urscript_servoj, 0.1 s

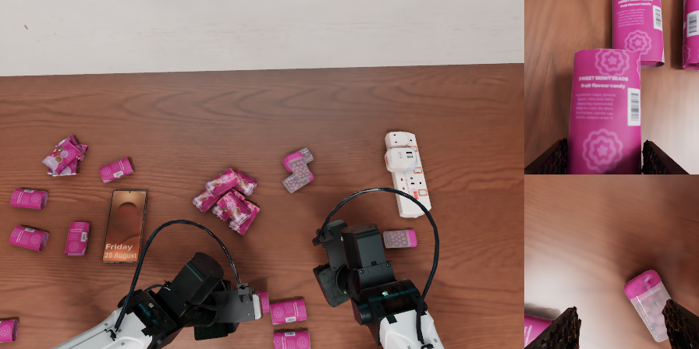R joints 12 62 30 -32 -6 -10, 234 -188 86, 41 17 -90, 39 -92 0, 54. L joints -48 82 30 -7 17 35, 177 0 49, 12 -55 -83, -99 -9 -9, 42. Camera 53 -43 920, 42 -2 -91, -3 -100 0
servoj([0.2154, 1.0841, 0.5222, -0.5533, -0.0974, -0.1798]) # right
rq_move(112) # right
servoj([-0.8305, 1.4367, 0.5289, -0.1216, 0.3006, 0.6164]) # left
rq_move(144) # left

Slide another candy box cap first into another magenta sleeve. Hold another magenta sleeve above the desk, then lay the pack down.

servoj([0.1994, 1.1009, 0.5200, -0.5475, -0.1099, -0.2223]) # right
rq_move(109) # right
servoj([-0.8375, 1.5116, 0.4746, -0.0484, 0.3162, 0.6428]) # left
rq_move(158) # left
